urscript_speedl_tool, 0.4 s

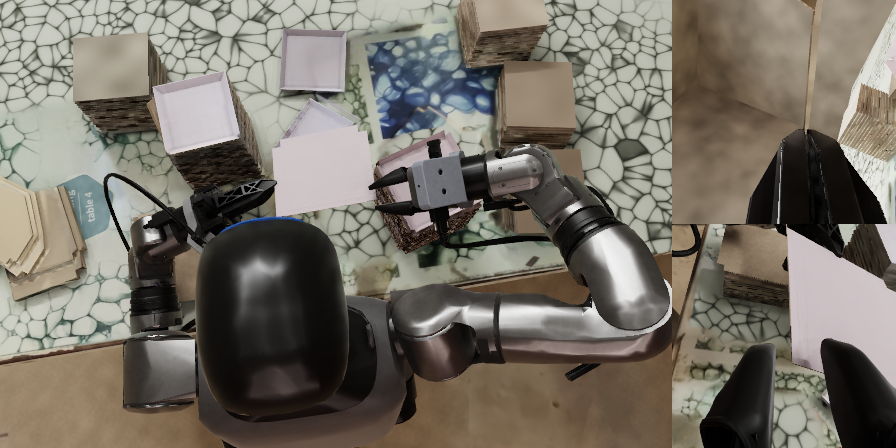R 52 716 219, -90 44 -6, -19 -26 95, 20. L -82 758 244, 90 -24 36, 32 93 -17, 0. Camera 948, 0 97 25, 100 0 0

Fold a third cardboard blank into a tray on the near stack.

speedl(in_tool([0.148, 0.028, -0.020, -0.02, 0.11, -0.05]), a=5) # right
rq_move(190) # right
speedl(in_tool([0.039, -0.059, -0.040, 0.18, 0.74, -0.74]), a=5) # left
rq_move(255) # left
